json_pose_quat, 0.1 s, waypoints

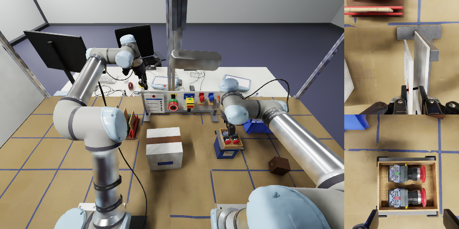R 443 -323 259, 1 -26 -97, -100 -3 0, 87. L 740 170 325, 1 -17 -99, 100 0 1, 17. Camera -70 -12 926, 68 1 -73, 0 -100 0
{"right": {"position": [0.443, -0.323, 0.259], "rotation": [0.092, 0.712, -0.690, 0.093], "gripper": 0.087}, "left": {"position": [0.740, 0.170, 0.325], "rotation": [0.064, 0.704, 0.705, -0.055], "gripper": 0.017}}

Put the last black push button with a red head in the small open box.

{"right": {"position": [0.442, -0.321, 0.282], "rotation": [0.091, 0.713, -0.689, 0.095], "gripper": 0.088}, "left": {"position": [0.740, 0.170, 0.326], "rotation": [0.060, 0.704, 0.706, -0.061], "gripper": 0.018}}
